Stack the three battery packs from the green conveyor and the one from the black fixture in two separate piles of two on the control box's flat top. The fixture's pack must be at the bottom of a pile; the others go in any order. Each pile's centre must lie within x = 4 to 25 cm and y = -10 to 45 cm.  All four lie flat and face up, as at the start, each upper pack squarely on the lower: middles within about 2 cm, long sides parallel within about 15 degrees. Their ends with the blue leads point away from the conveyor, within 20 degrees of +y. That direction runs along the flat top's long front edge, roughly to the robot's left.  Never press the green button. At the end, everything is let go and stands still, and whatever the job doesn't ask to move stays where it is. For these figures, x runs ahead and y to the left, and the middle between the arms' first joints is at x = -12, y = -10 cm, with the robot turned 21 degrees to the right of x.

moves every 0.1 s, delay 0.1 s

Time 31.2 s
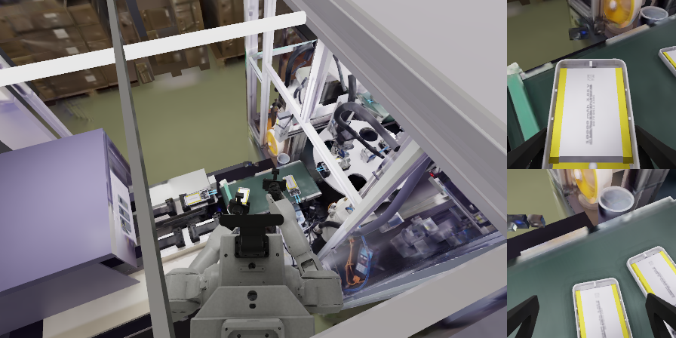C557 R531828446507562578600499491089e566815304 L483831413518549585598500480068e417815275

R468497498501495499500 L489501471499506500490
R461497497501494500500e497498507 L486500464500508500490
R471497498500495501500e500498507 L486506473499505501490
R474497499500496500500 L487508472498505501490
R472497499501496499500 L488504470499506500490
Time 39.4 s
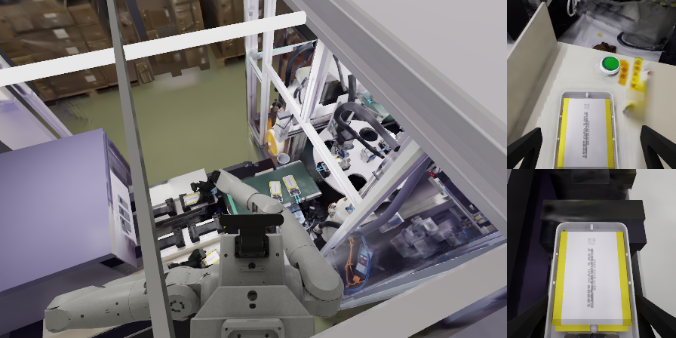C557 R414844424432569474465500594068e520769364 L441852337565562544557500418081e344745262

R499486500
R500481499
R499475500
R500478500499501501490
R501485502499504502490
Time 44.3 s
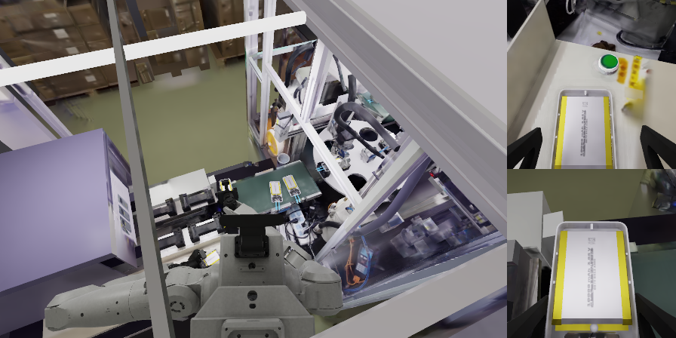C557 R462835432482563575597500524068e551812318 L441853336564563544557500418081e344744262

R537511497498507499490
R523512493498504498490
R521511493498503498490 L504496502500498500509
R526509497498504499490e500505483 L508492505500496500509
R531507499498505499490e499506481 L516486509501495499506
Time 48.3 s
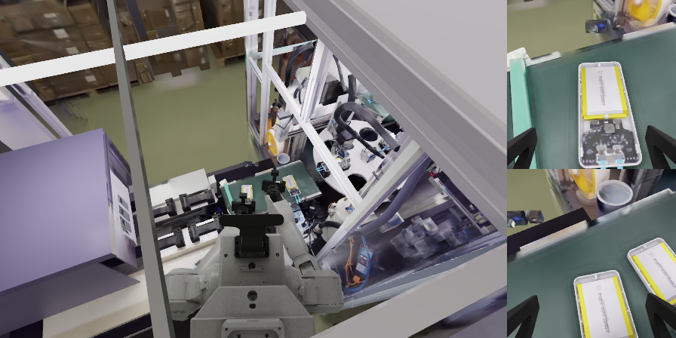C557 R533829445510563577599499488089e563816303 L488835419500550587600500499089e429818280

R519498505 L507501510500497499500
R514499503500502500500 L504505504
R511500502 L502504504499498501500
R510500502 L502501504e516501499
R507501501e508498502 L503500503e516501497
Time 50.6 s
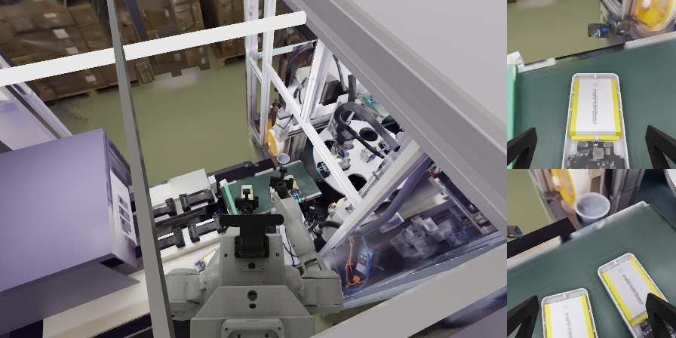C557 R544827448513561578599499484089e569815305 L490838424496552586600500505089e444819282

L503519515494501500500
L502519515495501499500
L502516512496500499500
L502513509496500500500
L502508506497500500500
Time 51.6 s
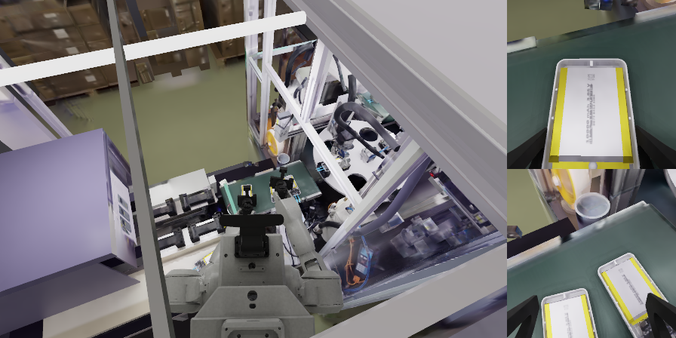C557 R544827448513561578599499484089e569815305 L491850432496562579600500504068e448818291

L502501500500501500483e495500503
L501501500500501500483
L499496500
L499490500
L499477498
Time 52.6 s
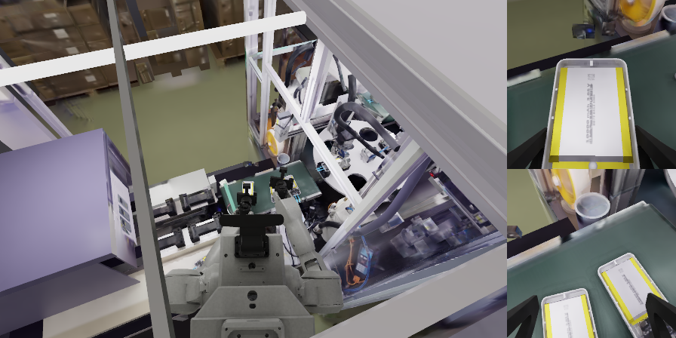C557 R544827448513561578599499484089e569815305 L491834428505554584600499494068e439818288

L494490494505503500490e480498495
L501488499504502499490e490499501
L502489503
L502489503
L501489503
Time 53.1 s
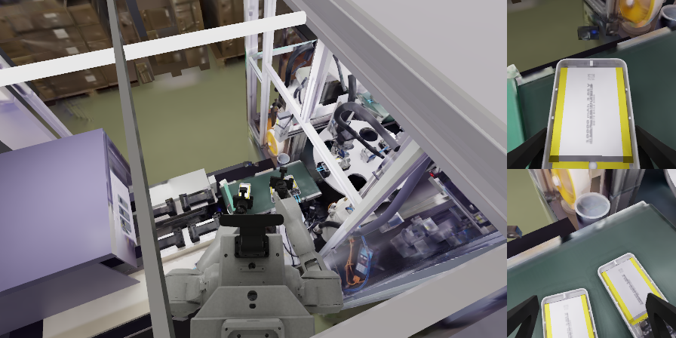C557 R544827448513561578599499484089e569815305 L487834425507552585600501491068e431818284

L501490502
L501493502
L500496501
L500498501
hold
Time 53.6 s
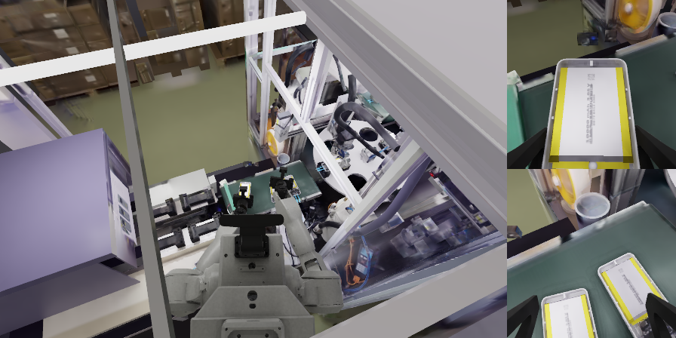C557 R544827448513561578599499484089e569815305 L488832425507550586600501491068e431818284

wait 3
R501499501e498500500
R502498503502500500500e497501500
R504496507503499501500e496501499
R504495509504497502500e494501499
R506494510505496501500e493502498
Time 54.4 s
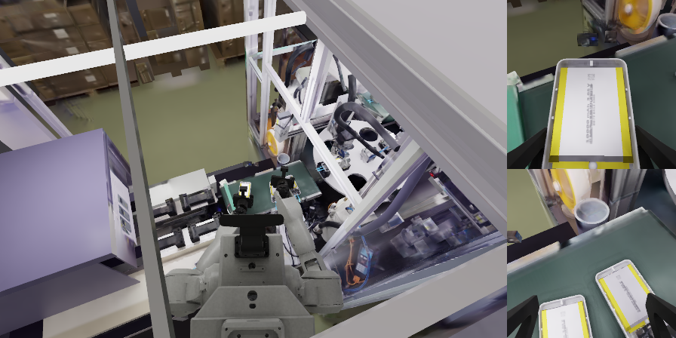C557 R545825451511559580599500486089e569815305 L488831426507550586600500491068e431818285

R509495511506495500500e493502497
R509498509505494501500e492502496
R511500508504493500500e490502496
R511500506504492500500e490502496
R511503504504492500500e489502495
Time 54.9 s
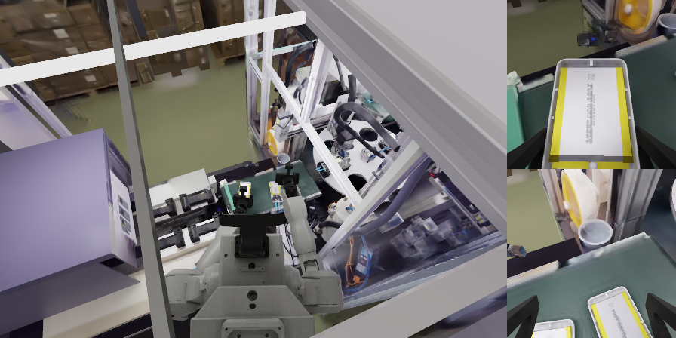C557 R551822456501552586600501498089e565815304 L488831426507550586600500491068e431818285

R511506501502491499500e489502495
R511511497500491498500e489502495
R510513495499491499500e490502495
R510516492498491499500e490502495
R510518490497491498500e490502495
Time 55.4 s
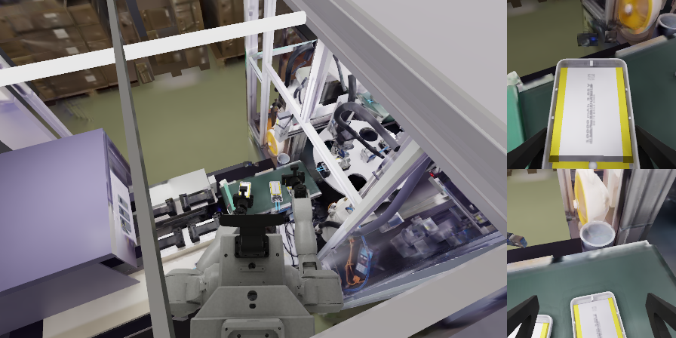C557 R557825456488550586599499515089e561816302 L488831426507550586600500491068e431818285

R509519488497492499500e491502495
R506519487496492500500e492501495
R505518487496493499500e493501496
R505515489496495499500e494501497
R502511491497496500500e495501497
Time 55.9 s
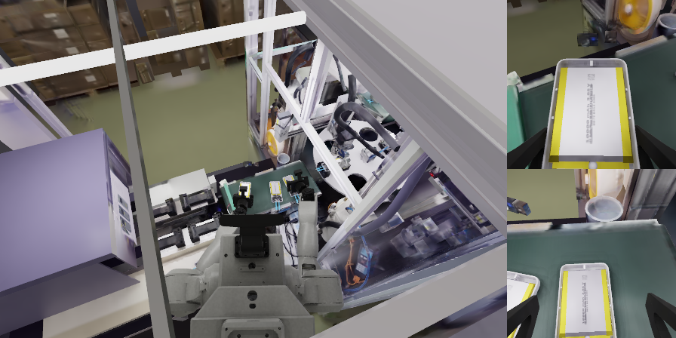C557 R563834450477556579596498529089e558817301 L488831426507550586600500491068e431818285

R500507494e496501498
R499503498e498500498
R498501499
R498500500
hold
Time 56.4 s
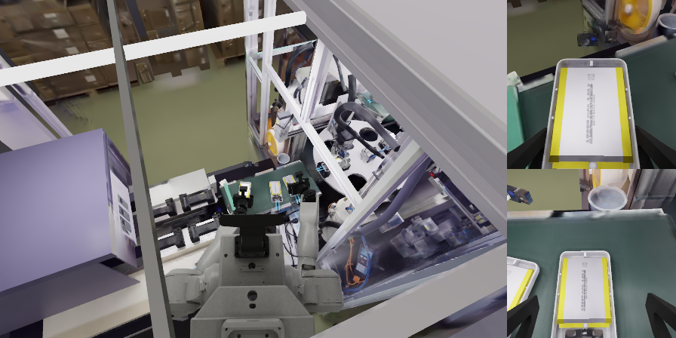C557 R563836449476558578595499531089e557817300 L488831426507550586600500491068e430818284

hold
R498505501 L498500494500501499490
R497511501499500500500 L495500488500503500490
R496521502497500499500 L493501478499505500490
R495525503496500499500 L488505471499506500490
R495523504497500499500 L487506468499507500490
R496517504498500499500 L486506468499506501490
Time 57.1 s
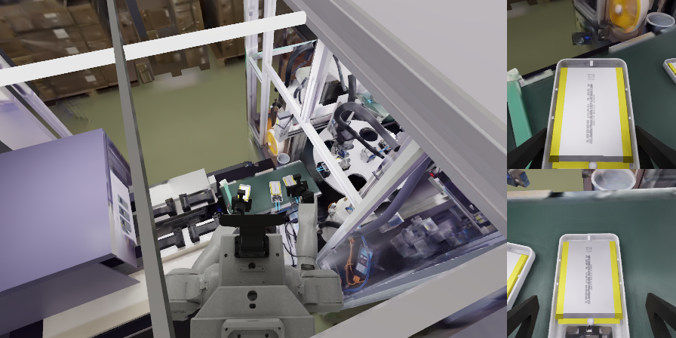C557 R562846448475562575595500531089e556817300 L486830418514549586599499484068e423817279

R497510505 L486504470499506501490
R498507504 L487502471499507500490
R499503503500500499460 L487502467499507500490
R499504501499500499460 L485503464499507501490
R500504501499500499475 L485504462499508501490
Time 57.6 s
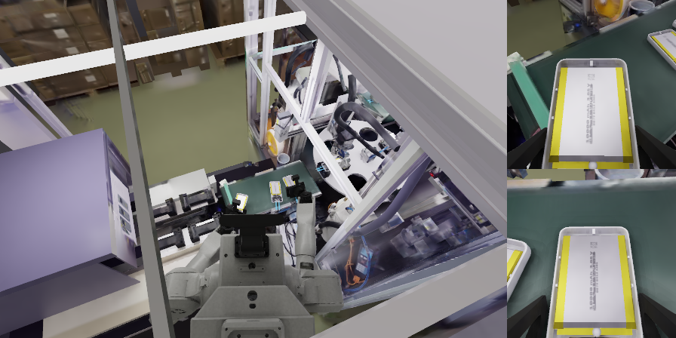C557 R561850449475562574595500532071e555817302 L480830403524549584596500472068e408812268

R501504501499500499483 L489506472499506501490
R501503500499500499483 L489505476499505501490
R501503500499500499483 L491503475499505500490
R501495500 L491501470499506499490
R500489500 L488505468498506501490
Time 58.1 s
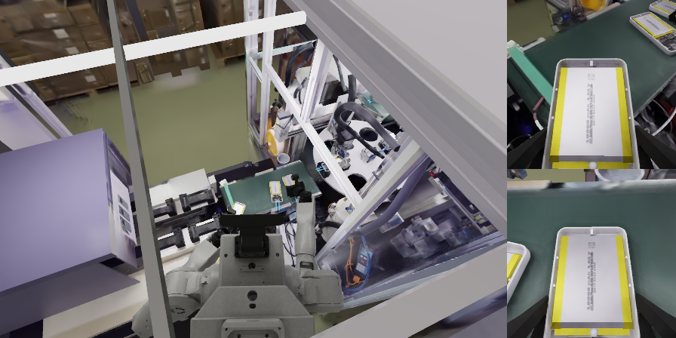C557 R560850450475562574595500532068e555817302 L476830390533549581593500462068e394804259

R500476499504500501490 L490508469498506501490
R501463501509500502490 L492505472498506501490
R500464502509500503490 L493503480499504500490
R501470502508500503490 L492504478499504500490
R498469503510500504490e501501494 L491505473498505501490
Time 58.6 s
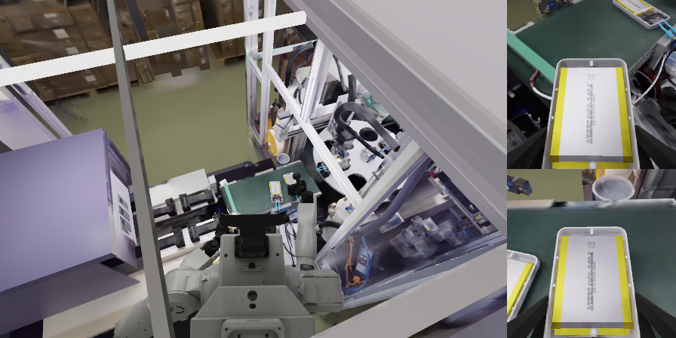C557 R561841449475558578595499531068e555817300 L472832377540551576589500454068e382795251

R497477502508500503490e503501495 L492506468498506501490
R500489501504500500490 L491508467497506501490e479475483
R502497501 L490508465497507502490e479473483
R501495502 L490508462497507502490
R501494503 L492509459497508501490
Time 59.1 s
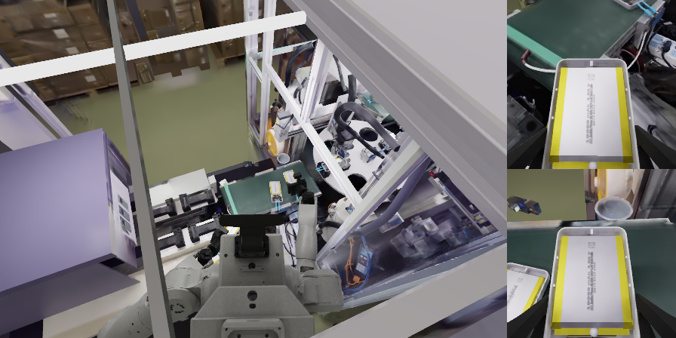C557 R560836449473552581595500531068e555817298 L468834363547553571583500445068e373784245

R501494503 L493508470498505501490
R501495502 L493508471498505502490
R500495502 L493507468498506502490
R500497501 L491507462497507502490
R500498501 L492509470496505502490
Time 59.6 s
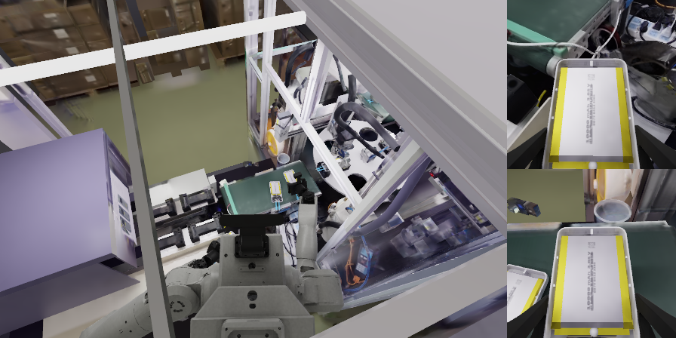C557 R560835449473551582595499531068e555817298 L465837348552556564577501436068e363771242

L493509471497505501490
Re506500500 L493508469498506501490
Re506500500 L491511462498507502490e475465517
L492511469497506502490e477472522
L490511477498506502490e481476522
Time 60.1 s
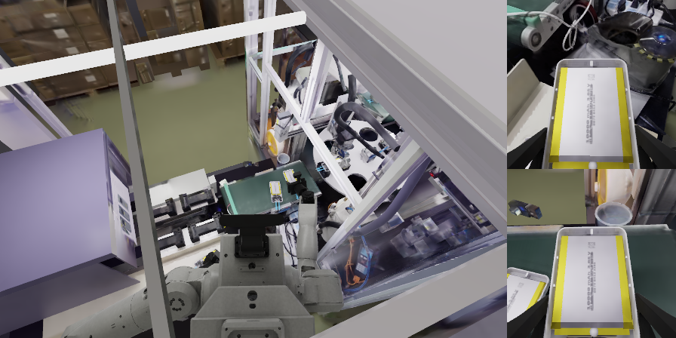C557 R560834450473551582595499532068e557817298 L463841332558559556570499429068e355758243

L485513483499505503490
L484521481499505503490
L484526479498506502490
L483533480497506502490e494494514
L482535486498505502490e496500514
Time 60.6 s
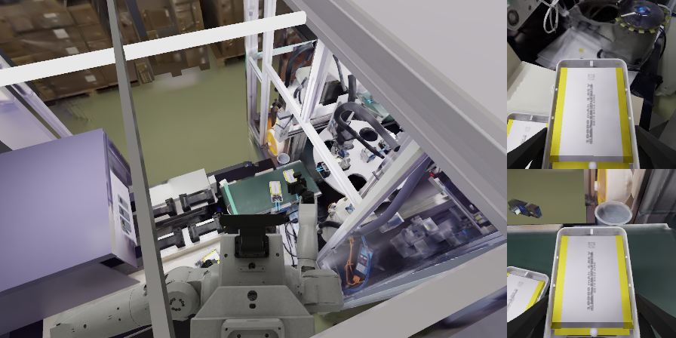C557 R560834449473551582595499532068e557817298 L458847323562561550563500422068e349751249

L479537494500505503490
L482525503502503502490
L490520500
L498517497
L499518497
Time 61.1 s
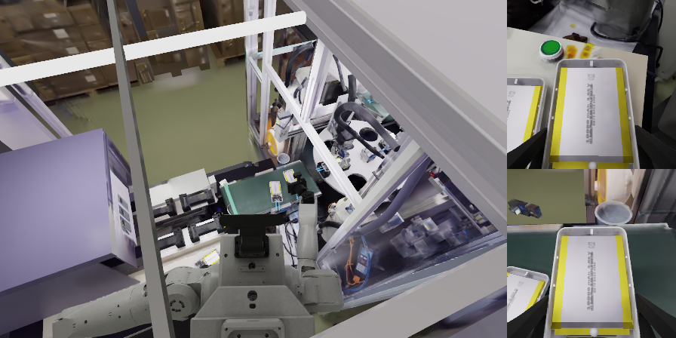C557 R560834449473551582595499532068e557817298 L452860320564562545557501418068e349753252

L497515500e504509501
L498510500e501505503
L497507503
L496506503500499501514
L496505500499500501514
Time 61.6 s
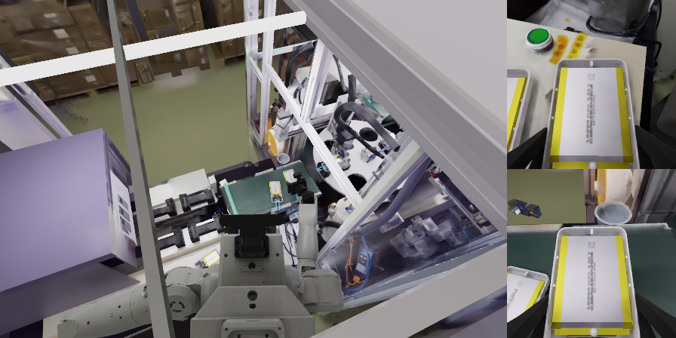C557 R560834449473551582595499532068e557817298 L453864319565562545557500418068e351756251

L497505499499500501512
L496505499
L496500498
L496495497
L498488498
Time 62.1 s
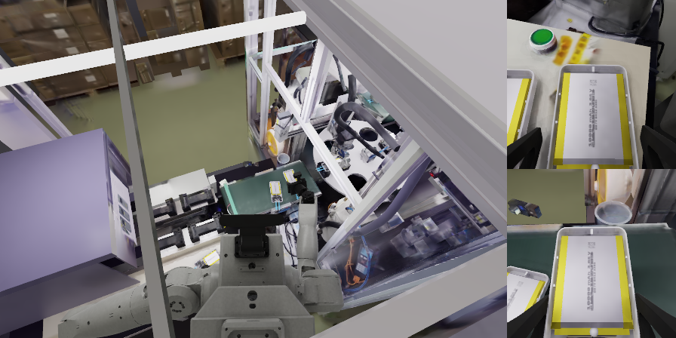C557 R560834449473551582595499532068e557817298 L453864320565561545557500418081e351756252

L500484497
L501485497
L500489496
L499494497
L500496497
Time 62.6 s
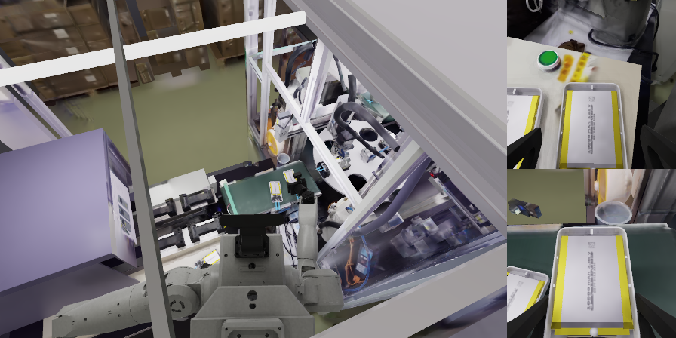C557 R560834449473551582595499532068e557817298 L454856320565561545557500418081e348751254

L501497498
L502496497
L501496498
L501496498e497496507
L501498498e497497507
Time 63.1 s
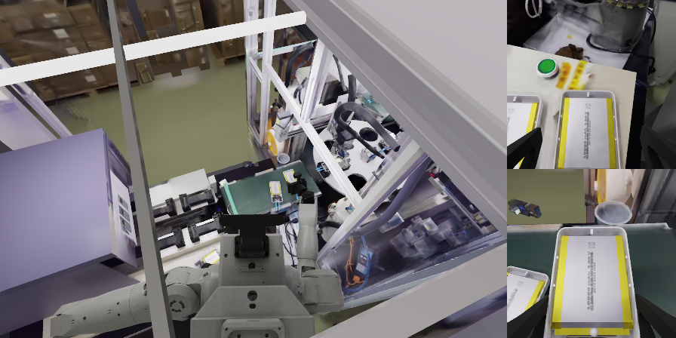C557 R560834449473551582595499532068e557817298 L456853320565561546557500418081e347750255

hold
L498501502
L497502500
L497502499
L498501499
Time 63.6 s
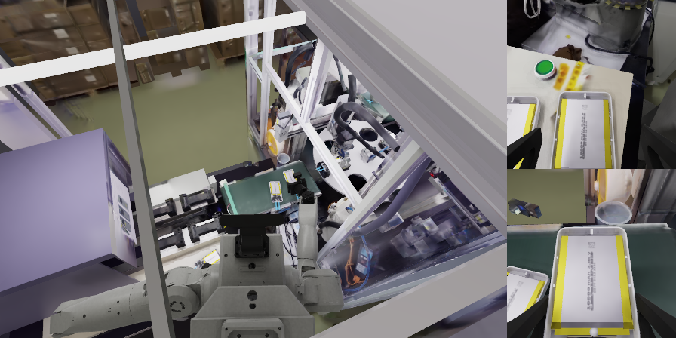C557 R560834449473551582595499532068e557817298 L456853319565562545557500418081e347749256

hold
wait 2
R497499501e500500501
R490499503500501501490e499500501
R481498506501502501490e497500501
R469497508502502501490e495500501
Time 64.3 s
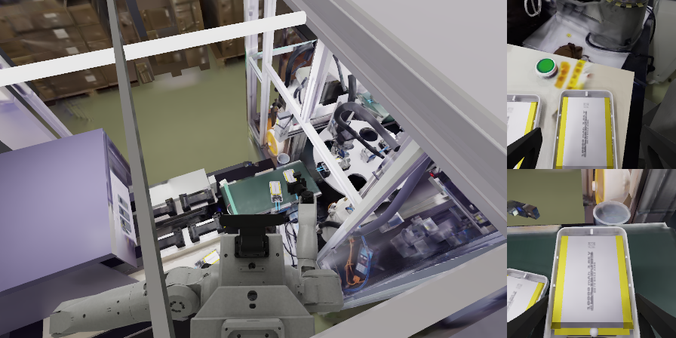C557 R559834450475551582595500530068e557817298 L456853319564562545557500418081e346749257

R461497508501503502490e494500501
R455497507501505502490e493500502
R450498505500505502490e492500501
R446500501499505502490e491500501
R444501497498505502490e491500501
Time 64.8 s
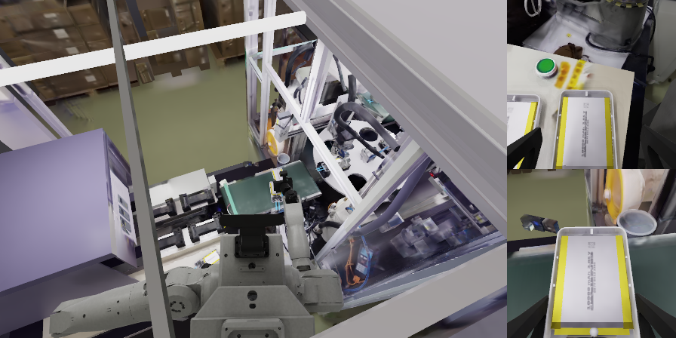C557 R538834452481549585598501521068e554817298 L456853319564562545557500418081e346749257

R443503492498506502490e491500500
R444506487497506501490e491500499
R446507483495505500490e491500499
R449508479494504499490e491500500
R454507478495503498490e492500500
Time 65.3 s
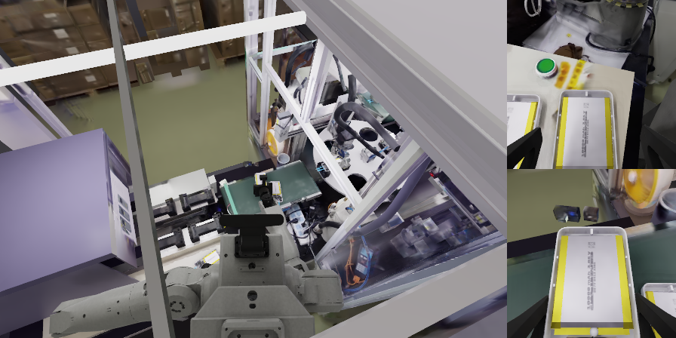C557 R510839445490555583599503510068e551818297 L456853319564562545557500418081e346749257

R460507478495503497490e493500500
R466507478495503497490e494500500
R472505482496502498490e495500500
R480503487497501498490e496500500
R489500493e497500500
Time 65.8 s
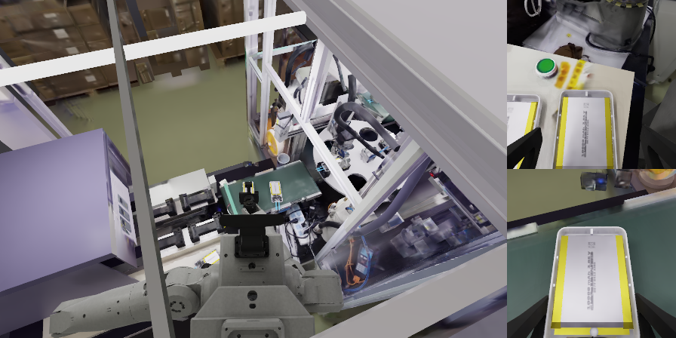C557 R492844433496563577600500506068e548818296 L456853319564562545557500418081e346749257

R496498499e498500501
R500498501
R500498502
R499497502
R499497502
R500498502
R500498501
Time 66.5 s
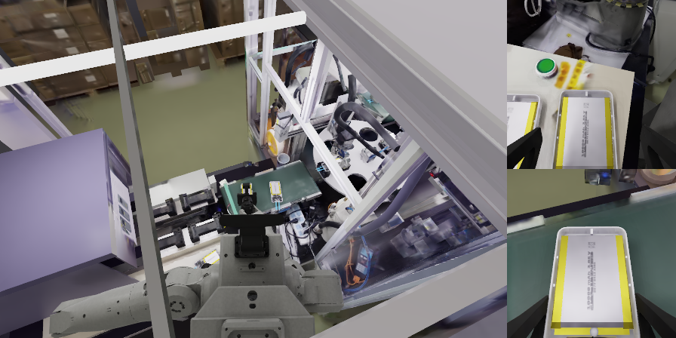C557 R491844432496564577600499505068e548818296 L456853319564562545557500418081e346749257

hold
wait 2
R499505500 L505496503500498500509
R499511500 L509492506500496499509
R500516500 L516485511501494498505
R500519499 L519482514501493498500
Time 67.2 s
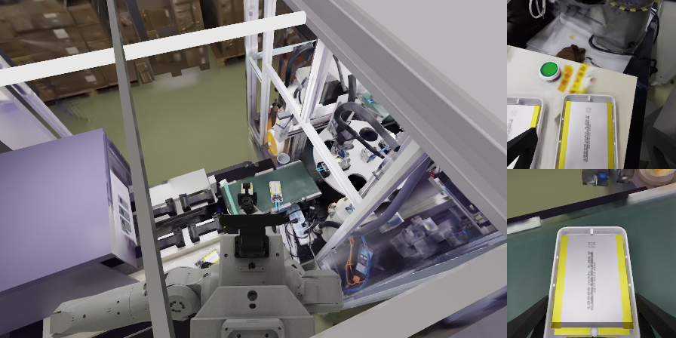C557 R491846432498563577600499504068e547818297 L457851321562562547560500420089e347750256

R500515499 L520481518502493497500
R501512499 L518482522502493497500
R501508500 L514485526502493498500
R501507500 L513487527502493498500
R501505500500500500523 L510489529502493498500
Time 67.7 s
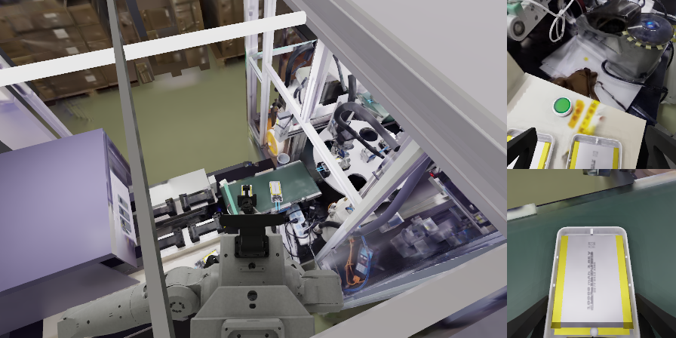C557 R491851432497563577600499504068e547818297 L464843330558560556570500428089e351757253

R501504499499500500523 L508490530502494497500
R501504499499499499518 L506491531502494498500
R501505498 L505492532502494498500
R501500497 L505493532502494498500
R501494496 L505493532502495498500
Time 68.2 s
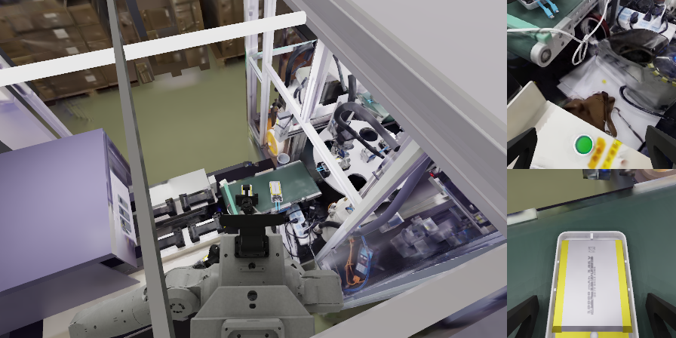C557 R491850433497562578600499504089e547817297 L468838345553556563577500436089e356766252

R506481497499501500500 L504494530502495499500
R510471498 L503496529502494499500e517523498
R510477499e506500500 L502498521501496499500e514518497
R515486501500501500500 L504499521501495499500
R522492503499502500500 L504499525500495500500
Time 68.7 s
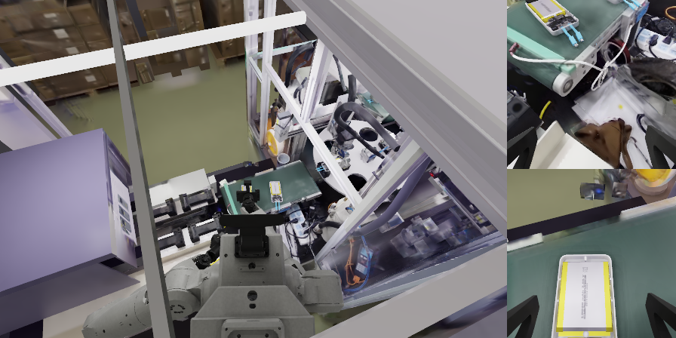C557 R493837434497561579600500504089e548817297 L469835358549553570582500443089e363777253

R528495504499503499500 L505497531501493499500
R530496506499504499500 L507495533502493498500
R529499506499503499500 L507497532502493499500
R528499506499503500500 L507498532501493499500
R529498506 L508498533501492499500
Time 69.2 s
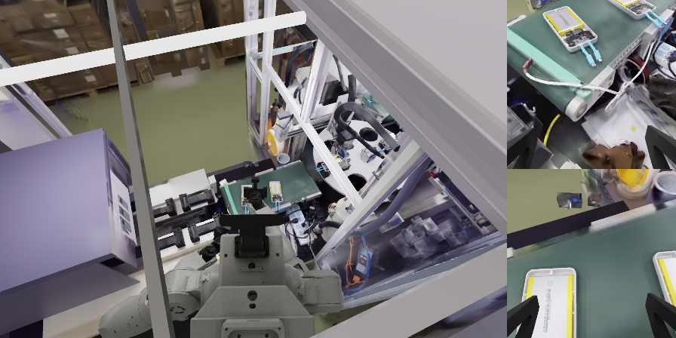C557 R505834437502561579600499498089e552817298 L472833372542551575587500451089e372788256

R529498506499502499500 L509499532501492499500
R529499506499503499500 L510499532501492499500
R529499507499503500500 L511500531501492499500
R528498507499503500500 L511501531501492499500e538527510
R528497507499503500500 L512502531501492499500e540526511
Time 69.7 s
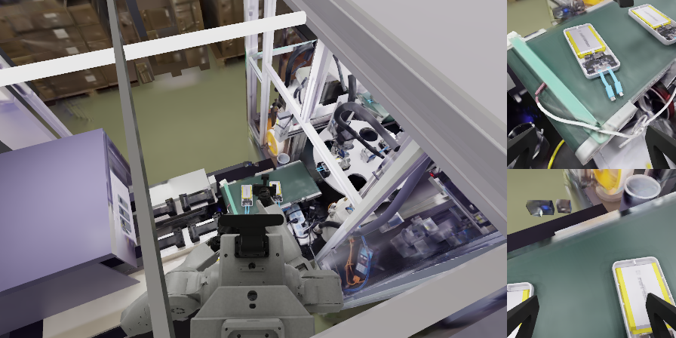C557 R519832441507562578600499492089e557817299 L475832387531550581593500464089e386800262

R528497507500503500500 L514502530500491499500
R528497507 L513502530500491500500
R528497507499502500500 L514502531501491499500
R531497508499503499500 L515503530500491499500
R529496508500503500500e517497507 L515505529500491500500
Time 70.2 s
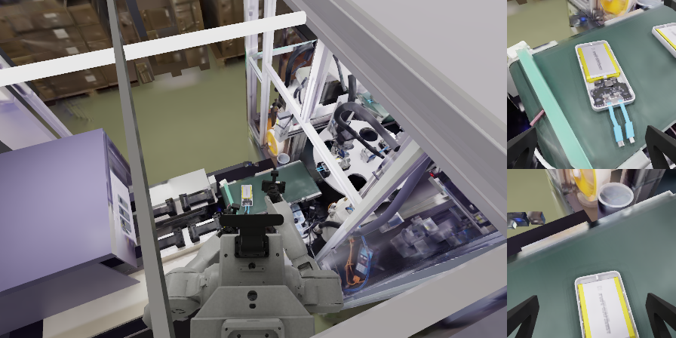C557 R533829445510561578599499487089e562816301 L480833401518549585598500479089e405811268

R528497507499503500500e518496507 L516503529500491500500
R525499506 L515503529500491499500
R519499505500502499500 L515503527500492499500
R509502501 L511503518500495499500
R504504499 L508503515500495500500e528505507
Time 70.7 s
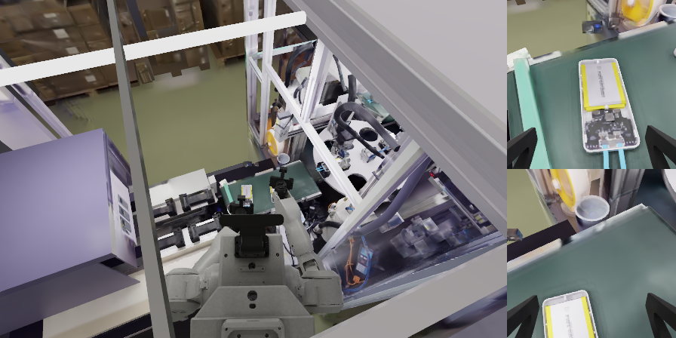C557 R544825449514560579599499483089e567815304 L486834414505549587600499494089e422817277

R501504498 L507503514500495500500e528505505
R500504499 L507506512499495500500
R500505498e507499501 L509504510
R501504498e508498502 L506502509500498500500
R502503499 L504502508500497500500e519502501
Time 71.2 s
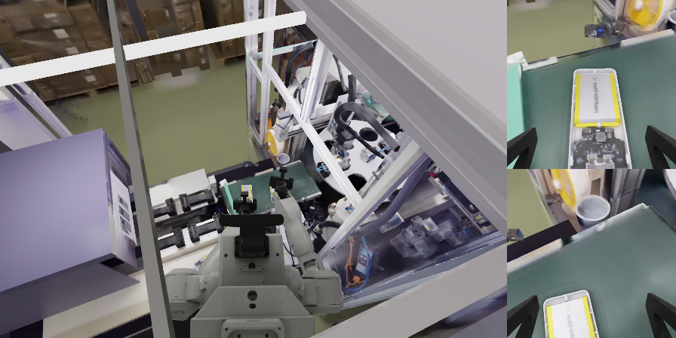C557 R543826448513561578599500484089e568815304 L489835420500549587600499500089e433818280

R503502500 L503503508e522502499
L507502507500498499500
L509505505499498499500
L505504503
L502503501
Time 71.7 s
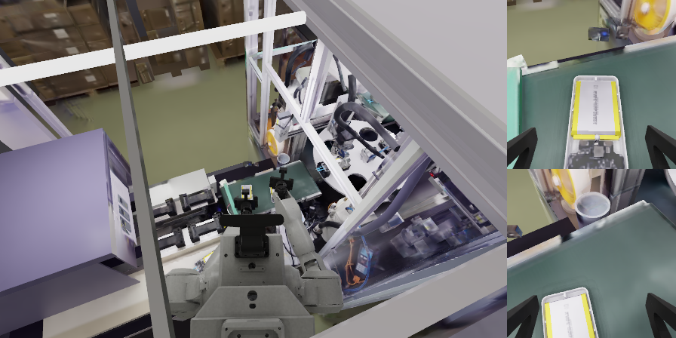C557 R544827448513561578599499484089e569815304 L490835423496549587600499505089e439819282

hold
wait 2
L501505504499500500500
L501510506498501501500
L501516510496501500500
L501520513494501500500e513500511
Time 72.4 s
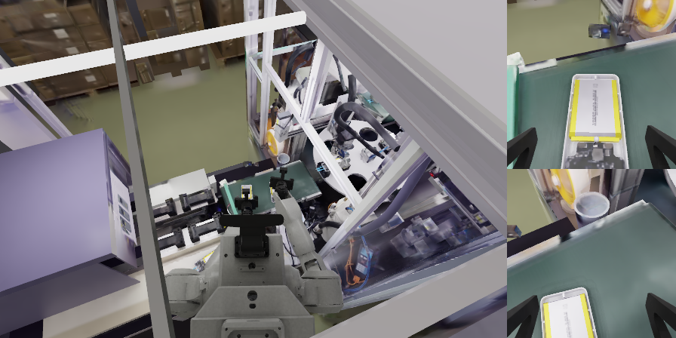C557 R544827448513561578599499484089e569815304 L490838425496551586600500505089e441819283

L502522514493501500500e515499513
L504521513493501499500
L505517511495501499500
L502513509496500500500
L501510507497500500500
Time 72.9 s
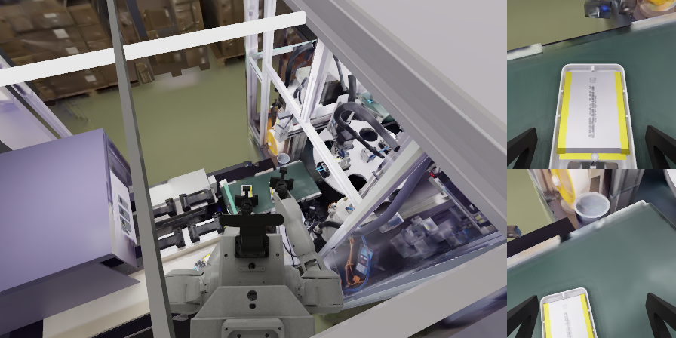C557 R544827448513561578599499484089e569815304 L490847431497559580600500504089e445819289

L502508505
L502506503498501500460
L501505502498501500460
L501503501499500499475
L500502501499500500483
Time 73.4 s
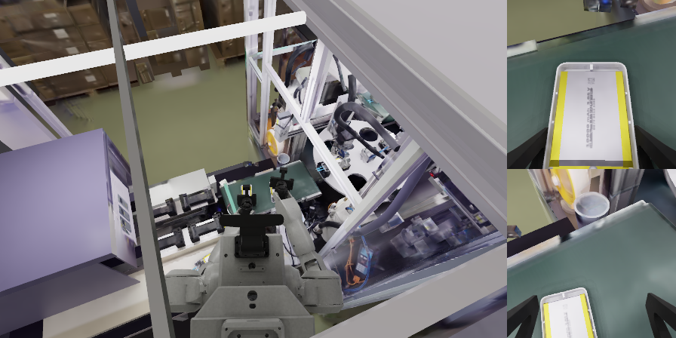C557 R544827448513561578599499484089e569815304 L490850433497561579600500503068e446818292

L501503500499500500483
L501502500499500500483
L501497499
L501492499
L500478497501501500490e493500500
L499464497502502499490e491500499
